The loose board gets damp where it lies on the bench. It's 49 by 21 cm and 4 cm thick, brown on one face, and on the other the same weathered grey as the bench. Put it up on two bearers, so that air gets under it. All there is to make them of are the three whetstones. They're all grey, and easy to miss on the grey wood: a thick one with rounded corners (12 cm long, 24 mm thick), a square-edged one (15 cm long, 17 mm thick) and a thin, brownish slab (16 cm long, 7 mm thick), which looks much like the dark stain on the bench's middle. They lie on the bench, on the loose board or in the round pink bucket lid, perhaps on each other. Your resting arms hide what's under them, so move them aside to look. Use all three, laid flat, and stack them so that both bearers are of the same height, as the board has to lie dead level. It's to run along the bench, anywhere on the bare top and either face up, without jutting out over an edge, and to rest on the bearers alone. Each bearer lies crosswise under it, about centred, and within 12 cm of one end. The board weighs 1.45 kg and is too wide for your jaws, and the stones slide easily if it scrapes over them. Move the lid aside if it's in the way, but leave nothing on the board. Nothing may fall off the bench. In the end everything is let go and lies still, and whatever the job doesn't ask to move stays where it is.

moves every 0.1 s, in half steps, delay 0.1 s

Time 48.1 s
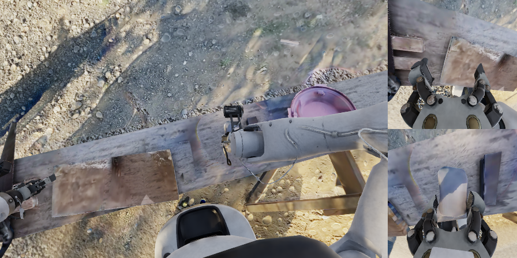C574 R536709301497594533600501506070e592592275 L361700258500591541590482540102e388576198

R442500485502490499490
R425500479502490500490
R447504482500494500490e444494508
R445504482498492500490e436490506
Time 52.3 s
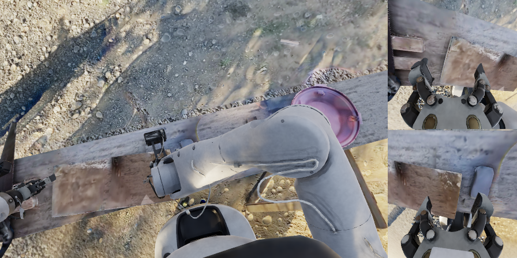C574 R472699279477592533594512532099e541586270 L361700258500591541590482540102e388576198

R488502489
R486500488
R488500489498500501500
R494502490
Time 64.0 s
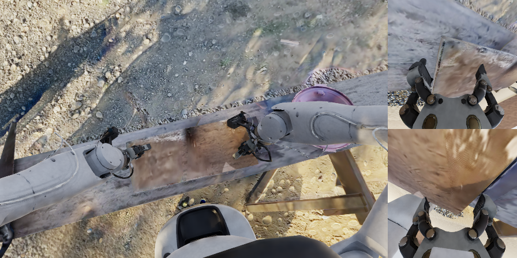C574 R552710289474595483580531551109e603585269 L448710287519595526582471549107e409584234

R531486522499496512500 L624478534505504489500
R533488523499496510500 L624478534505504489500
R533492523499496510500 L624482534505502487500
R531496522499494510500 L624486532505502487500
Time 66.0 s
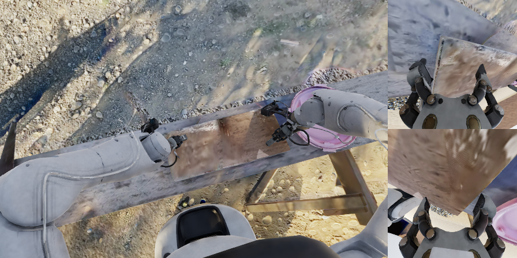C574 R584716302475595482578531554107e611593266 L479716296518595527581470550107e432591248

R492502500 L505496503502502500500
R496502499500500500500 L500496502
R500502500 L495496503500500500500
R504500501 L491498502
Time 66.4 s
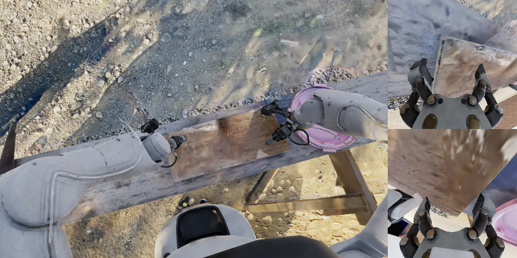C574 R584716302475595483579530554105e611593266 L479716296518595527582470550104e434590248

R508496500 L488494499
R512490501 L486490498e507480498
R514472502 L488470497e503464495
R514456503 L486454497
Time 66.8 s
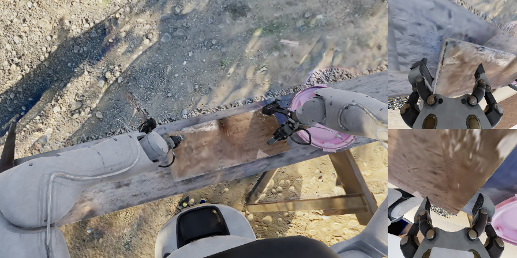C574 R586714303475595483578531554104e612591265 L477713296518595527581470550103e433586247

R510434502 L488432499
R508418502 L492418500
R503416505 L498414501
R501420504 L500420502
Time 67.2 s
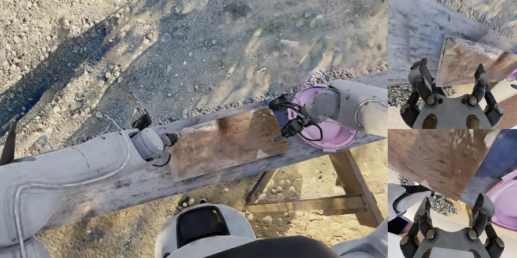C574 R588699303475595482578531554104e616585260 L475699295518595527581471550103e431576244

R500452502e519484476 L500452502
R498482501e511498488 L501482502
hold
hold
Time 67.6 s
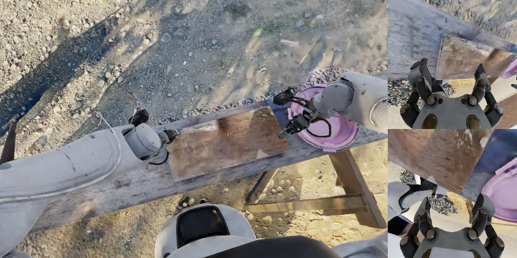C574 R588693303475595483578531554104e618581256 L475693296518595527581470550103e430571241

hold
hold
hold
hold
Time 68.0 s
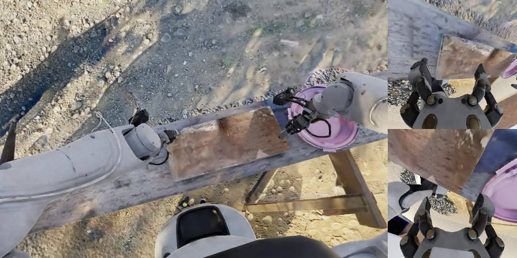C574 R588694303475595483578531554104e618581256 L475693295518595527581470550103e430571241

hold
hold
hold
hold
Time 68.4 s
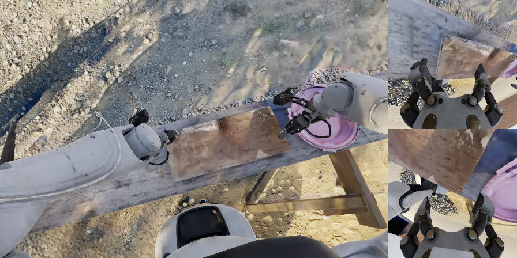C574 R588694303475595483578531554104e618581256 L475693295518595527581470550103e430571241

hold
hold
hold
hold
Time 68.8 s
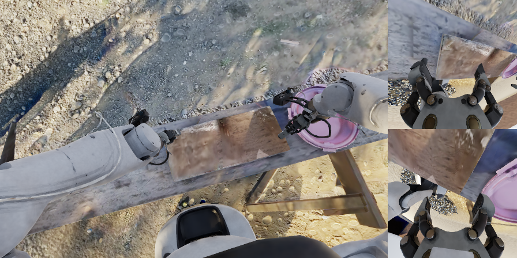C574 R588694303474595483578531554104e618581256 L475693295518595527581470550103e430571241

done
